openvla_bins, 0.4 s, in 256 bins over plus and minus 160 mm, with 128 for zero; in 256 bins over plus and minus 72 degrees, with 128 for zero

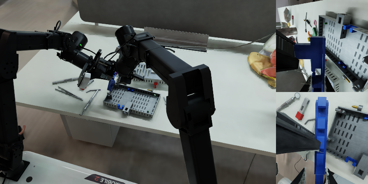R -90 -45 828, -45 38 80, 87 37 32, 26. L -110 -60 872, 85 49 19, -47 54 69, 17. Camera 690, 0 -71 -70

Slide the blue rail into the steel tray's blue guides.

128 128 128 128 128 127 0 128 128 128 128 128 128 0
